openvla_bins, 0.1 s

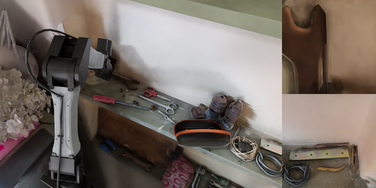R 503 138 404, 39 -18 90, 88 37 -30, 98. L -154 -114 1020, -1 0 100, 38 -92 0, 0. Camera 1149, 1 -68 -74

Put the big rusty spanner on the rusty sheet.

128 128 128 128 128 128 255 128 129 130 128 128 128 0
